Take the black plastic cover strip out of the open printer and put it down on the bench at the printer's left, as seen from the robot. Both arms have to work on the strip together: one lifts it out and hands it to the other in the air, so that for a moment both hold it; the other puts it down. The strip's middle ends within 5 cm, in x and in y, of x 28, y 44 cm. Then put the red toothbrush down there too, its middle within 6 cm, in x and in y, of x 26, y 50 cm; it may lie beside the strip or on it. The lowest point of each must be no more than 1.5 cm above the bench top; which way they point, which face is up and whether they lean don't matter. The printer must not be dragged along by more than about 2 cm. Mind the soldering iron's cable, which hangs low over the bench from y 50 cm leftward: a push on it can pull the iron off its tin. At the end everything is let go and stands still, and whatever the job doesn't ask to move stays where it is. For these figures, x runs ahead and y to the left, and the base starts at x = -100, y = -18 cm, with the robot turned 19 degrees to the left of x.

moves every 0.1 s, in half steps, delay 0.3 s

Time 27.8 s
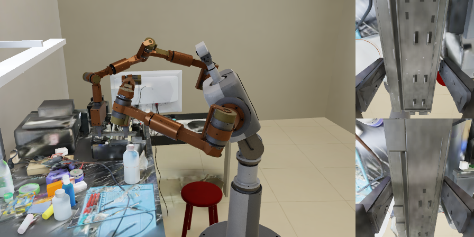C520 R400661636501600499497501600039e454566697 L434662637501600499498501600040e447588555 E500529

L500500500500500500494
L500500500500500500504
hold
hold
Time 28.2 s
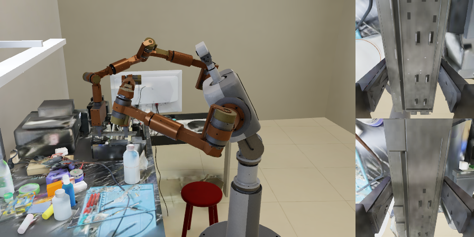C520 R400661636501600499497501600039e454566696 L434662637501600499498501600039e447588555 E500529

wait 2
R500500502502500500517
R500500502500500500517
R500480500500500500506
R500460500
R500438500500500502488
R500422500500498502488
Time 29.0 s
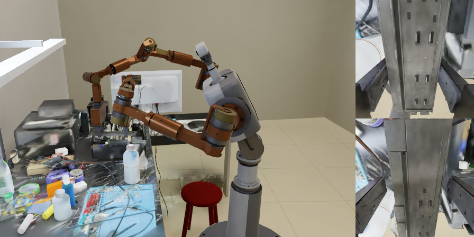C520 R401660636501600500498500600056e454565696 L434662637501600499498501600039e447588555 E500529

R500452500500498500495
R500488500
hold
hold
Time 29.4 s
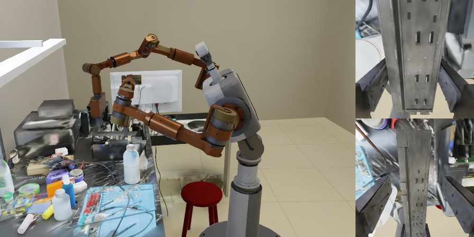C520 R400647636500600499499501600045e456560696 L434662637501600499498501600039e447588555 E500529

hold
R498498506e500498502
R491494522502496502500e499496514
R482490545502494502500e497490528
R473484569504490504500e498484544
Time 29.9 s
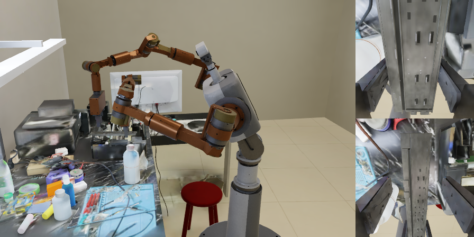C520 R400647636500600499498501600044e457559698 L434662637501600499498501600039e447588555 E500529

R468480591506488504500e500480558
R466476611506484504500e501478572
R465474631506482504500e506474588
R468472647506480504500e510474598
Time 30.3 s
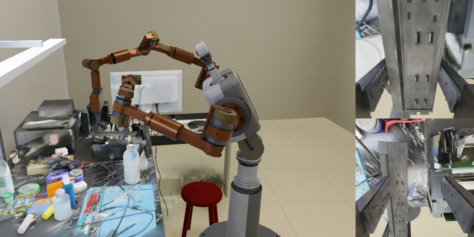C520 R395644649498600502490498599044e457557706 L434662637501600499498501600039e447588555 E500529

R474472661508478504500e516474607
R485474671508476502500e523476615
R495478678508474500500e531480621
R505482684508474500500e539486627
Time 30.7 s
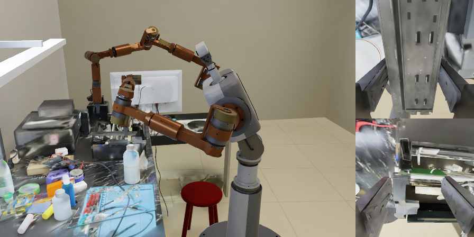C520 R389639679495600507474492596044e459552725 L434662637501600499498501600039e447588555 E500529

R519488685508472498500e547492628
R533498685506470496500e555500630
R545508680506468494500e563508630
R557516672504468492500e569516625
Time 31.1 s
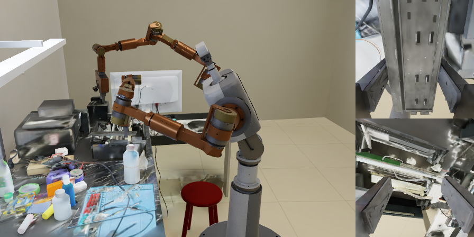C520 R390635717493599512454486588044e467549750 L434662637501600499498501600039e447588555 E500529

R566524660502466492500e575524619
R574534647500466492500e581532615
R579542631498466490500e582542607
R583550615498466490500e582548599
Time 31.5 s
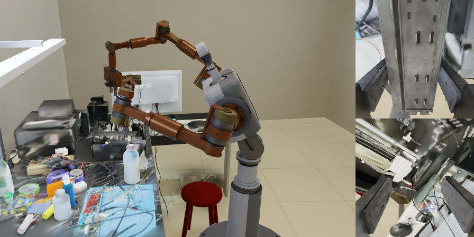C520 R401638753495599513432487572044e481552776 L434662637501600499498501600039e447588555 E500529

R584556599496466492500e584554589
R583558583494466492500e583558581
R581560567494466494500e581560569
R576560551494468494500e576560559
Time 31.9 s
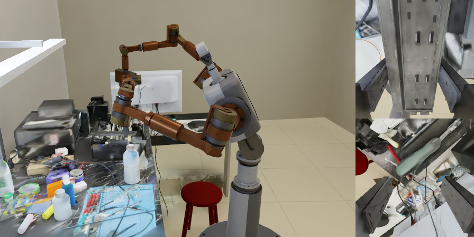C520 R418648778498599511414493551044e497561796 L434662637501600499498501600039e447587555 E500529

R572558539492470496500e568560549
R563556529492474496500e564556541
R555550520494476496500e551552532
R547542512494478498500e545546524
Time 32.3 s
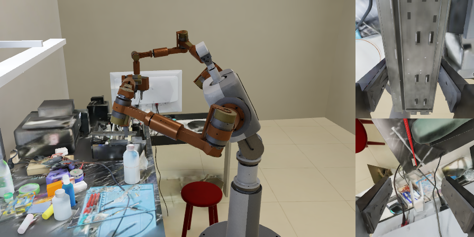C520 R435661790500600506404498528044e513573809 L434662637501600499498501600039e447587555 E500529

R534534507494484500500e537538519
R524524503496488500500e524528511
R514514501498494498500e512516506
R506506500e504506502
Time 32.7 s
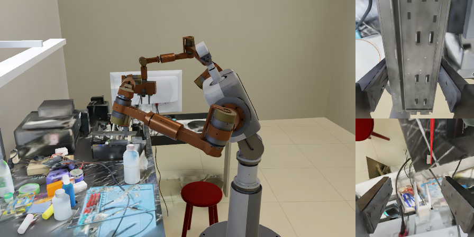C520 R445670793501600502401500513044e522582815 L434662637501600499498501600039e447587555 E500529

hold
hold
hold
hold
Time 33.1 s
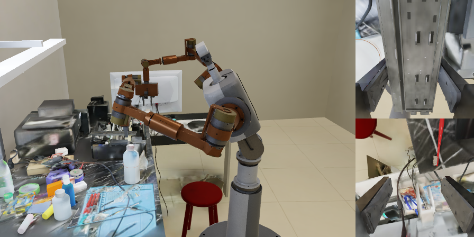C520 R446671793501600501401501510044e525585816 L434662637501600499498501600039e447589555 E500529

L490530502500502500500e498518504
L470600499500508500500e492564504
L454678492500516500500e490612502
L457722480500522498500e494638498
L473710471500522498500e502630494
L489644474498514500500e506588494
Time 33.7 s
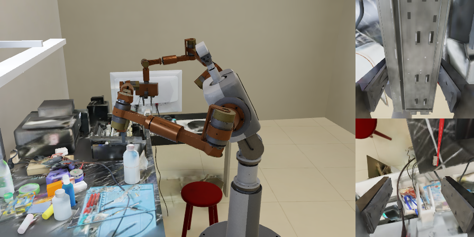C520 R446671793501600501401501510044e525585816 L427680637500600501504499600039e447599555 E500529

L499564486e504538498
L500512498
hold
hold
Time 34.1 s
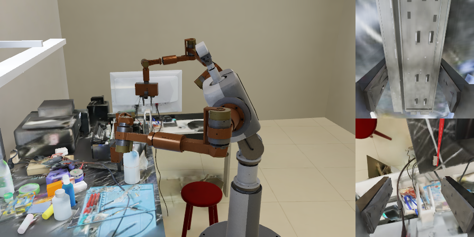C520 R446671793501600501401501510044e525585816 L424711632500600499515501599039e447617555 E500529

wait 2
L500502500500500500515
L500502500500500500515
L500500500500500500506
hold
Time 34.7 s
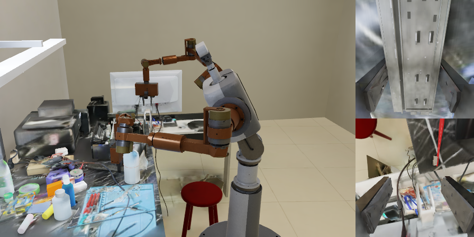C520 R446671793501600501401501510044e525585816 L423711632500600499515501599048e447618555 E500529

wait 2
L500458500
L500416500
L496400488
L495404474
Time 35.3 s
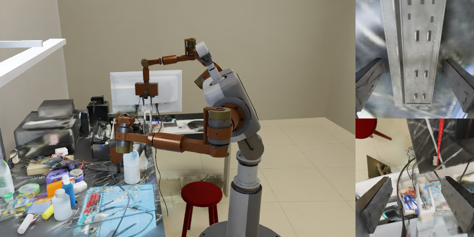C520 R446671793501600501401501510044e525585816 L424708633500600499516501599054e446615554 E500529

L492410456500500500516
L490414446500500500516
L489418438
L491420436
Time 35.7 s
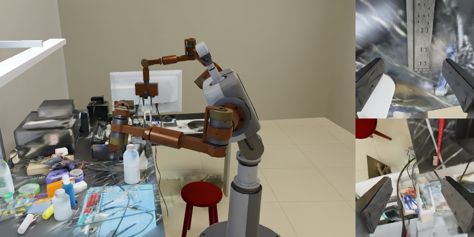C520 R447671793501600501401501510044e525585816 L423688628500600500516501599066e443604547 E500529

L489422434
L489422434
L491424434
L491424434
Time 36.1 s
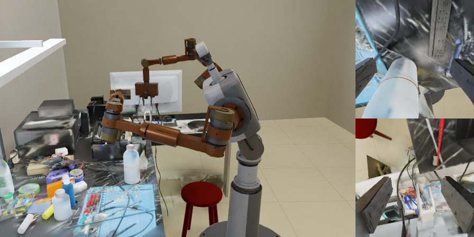C520 R447671793501600501401501510044e525585816 L421672615500600499516501599070e439594533 E500529

L491424434
L489422434
L489422434
L491424434
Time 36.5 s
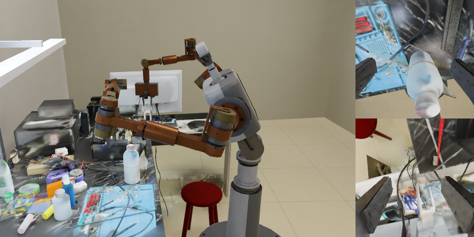C520 R447671793501600501401501510044e525585816 L420656601500600499515501599070e438585520 E500529

L493424434
L491424434
L491424434
L491424434
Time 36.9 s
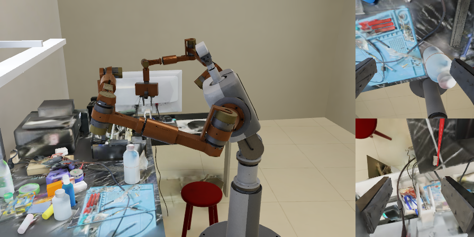C520 R447671793501600501401501510044e525585816 L418640587500600499515501599070e439578507 E500529

L491424434
L491424434
L496454462
L500486490
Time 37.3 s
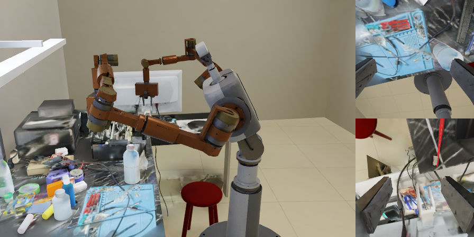C520 R447671793501600501401501510044e525585816 L417624573500600499515501599070e442572497 E500529

hold
hold
hold
R496506500e498498500
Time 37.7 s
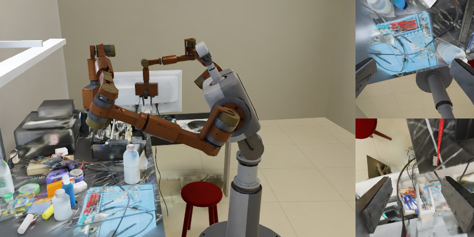C520 R446671793501600501401501510044e524584816 L416617568499600500515500599070e444569493 E500529

R488522500498498500500e486488495
R480546503e469476487
R470566505496498500500e451470480
R468584507e437474475
R468594511e427484471
R473598515500498500500e427494471
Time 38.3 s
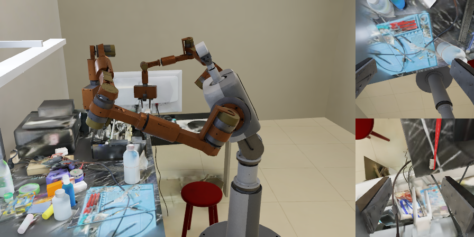C520 R442680793500600498400500508044e518582814 L416617568499600500515500599070e444569493 E500529

R477592515500498502500e435504473
R485576515e447510478
R494548510502500500500e467508485
R500520504e488502495
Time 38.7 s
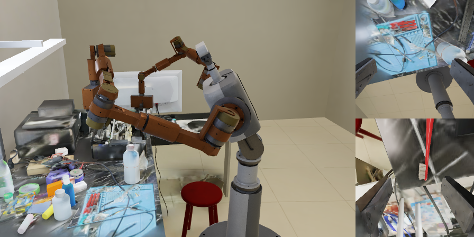C520 R435699796499600498400499508044e506579809 L416617568499600500515500599070e444569493 E500529

R502504500
R500500500
hold
hold
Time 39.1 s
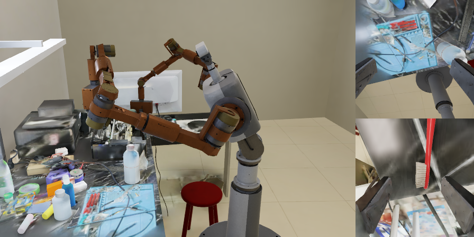C520 R435705798499600499400499508044e500580807 L416617568499600500515500599070e444569493 E500529

R496502498502500500485
R494504494502502500485
R494504494500502498495
R496502496
R496502496
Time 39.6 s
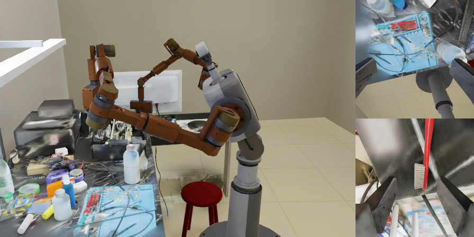C520 R434705797499600500400499508031e500580806 L416617568499600500515500599070e444569493 E500529

R494504496
R494504496
R496502496502500500500
R496502496
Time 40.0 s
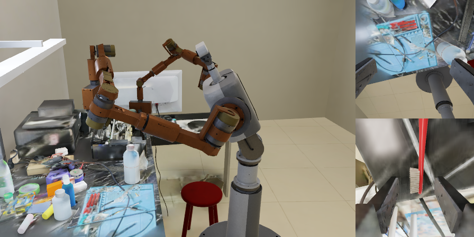C520 R433706797500600500400500509031e498580805 L416617568499600500515500599070e444569493 E500529

R496502498
R500504500
R500504500
R500504498
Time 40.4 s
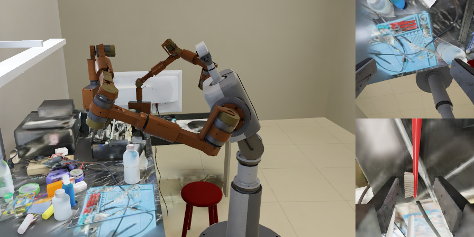C520 R432706796500600500400500508031e496580804 L416617568499600500515500599070e444569493 E500529

R500506498
R500506500
R500504500
R500504500
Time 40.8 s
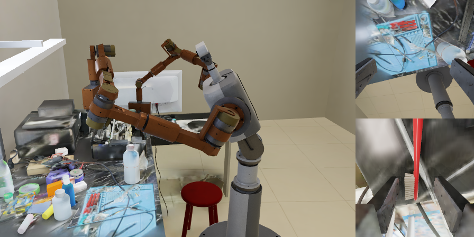C520 R432708796500600500400500508031e496580804 L416617568499600500515500599070e444569493 E500529

hold
R500504500
R498504500
R500504500500500500469
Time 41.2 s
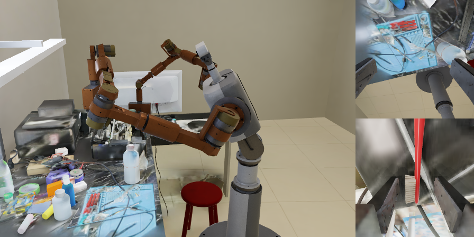C520 R432708796500600500400500508031e495580804 L416617568499600500515500599070e444569493 E500529

R500502500500500500469
R500500500500500500488
R500500500500500500494
R500500500500500500494
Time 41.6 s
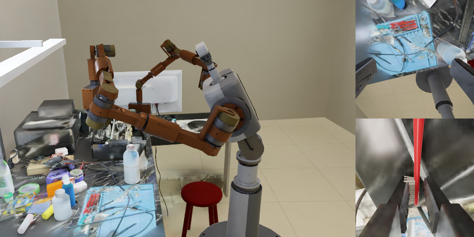C520 R432709796500600500400500508007e495581804 L416617568499600500515500599070e444569493 E500529

R500500500500500500494
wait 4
R498498510500502498493
R499498522
R499496524
R499494522502502500493
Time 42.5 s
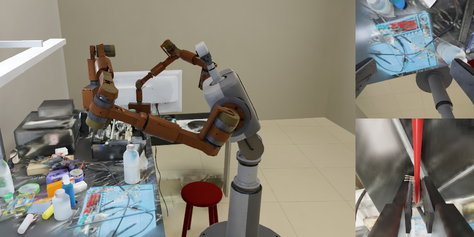C520 R432709796500600500400500509007e495581804 L416617568499600500515500599070e444569493 E500529

R501486516
R502480510
R502470504
R502464502
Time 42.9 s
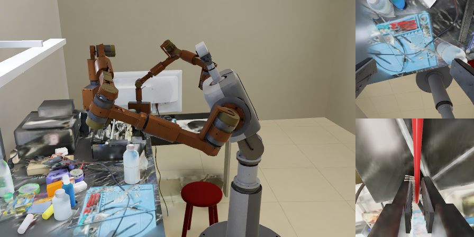C520 R431707800501600501400500509007e496581804 L416617568499600500515500599070e444569493 E500529

R504452498498502498493
R508442494
R507432488
R509426484
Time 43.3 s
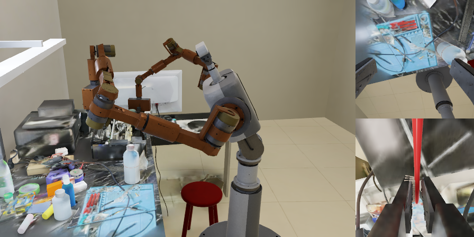C520 R432699801501600501401501510007e500578806 L416617568499600500515500599070e444569493 E500529

R507416478500502502493
R505410476
R499406474498502502494
R497406474
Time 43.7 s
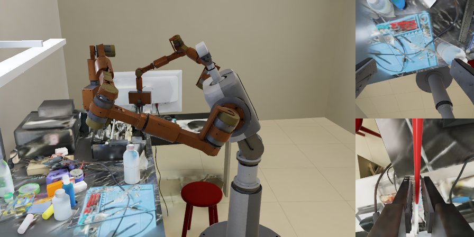C520 R434684797502600500401502511007e508576809 L416617568500600500515500599070e444569493 E500529

R495406472498504502493
R495404470
R497446484
R496484496
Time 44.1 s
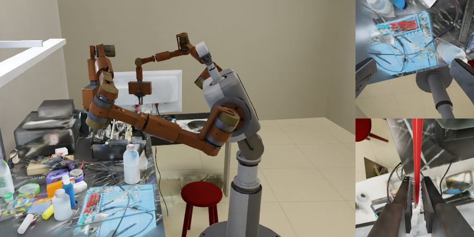C520 R435665792502600499401502514007e513574810 L416617568500600500515500599070e444569493 E500529

hold
hold
hold
R500498498500502500493e496496498
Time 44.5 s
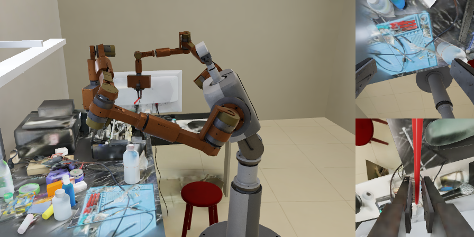C520 R434657789500600499401500513007e514572810 L416617568500600500515500599070e444569493 E500529

R494494494502504500493e492492494
R485490487502508500493e484486489
R477484479502510502493e477478483
R471480473502514502493e473472479
R464478466502518504493e467468473
R460474456504520504493e460464466
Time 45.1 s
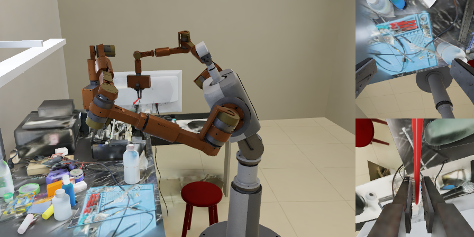C520 R432656788501600500402500519007e512569808 L416617568500600500515500599070e443569493 E500529

R454472448504522504493e454460460
R451472438502524504493e450458452
R449472430502526506493e450456446
R446474420502526506493e445456438
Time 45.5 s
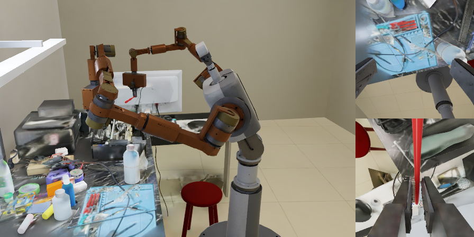C520 R424651779498600503406497534007e504562801 L416617568500600500515501599070e443569493 E500529

R448476410502528506493e443458430
R448480400500530506493e441460425
R449484390500530506493e440462417
R455490382500532506493e440466411
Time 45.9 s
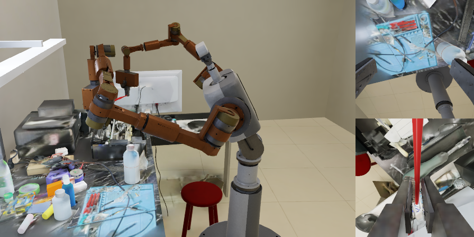C520 R413645763495600505416493553007e493553789 L416617568500600500515500599070e443569493 E500529

R458494372498532506493e444470404
R462500366496532504493e446474400
R470506359496532504493e447480394
R478512355496532504494e453484392
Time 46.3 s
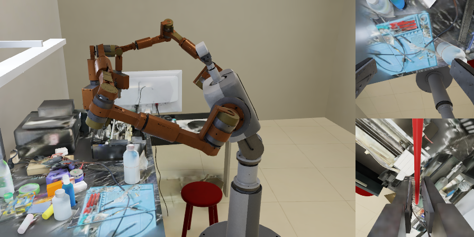C520 R403642739491599506432490572007e481546771 L416617568500600500515500599070e443569493 E500529

R485520352494532502494e457490392
R495526350492532502493e461496390
R503530350494530502494e467500389
R511532351494530500493e471506389
